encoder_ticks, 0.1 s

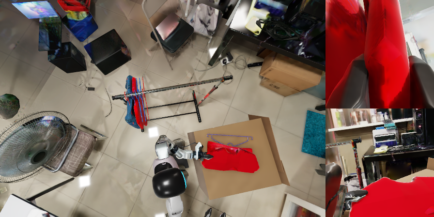R joints 17 -63 0 22 93 -18 87, 224 -274 228, 60 76 26, 80 -58 -14, 72. L joints -6 16 -55 8 -81 -41 1, 318 10 74, 96 -27 0, -11 -38 92, 22. Camera 18 209 1222, 4 18 -98, 97 -23 0
2245,1334,2048,2298,3103,1848,3037,72,1979,2229,1423,2139,1123,1587,2063,22

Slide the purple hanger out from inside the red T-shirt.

2245,1334,2048,2298,3103,1848,3037,72,1987,2235,1452,2150,1040,1621,2020,0
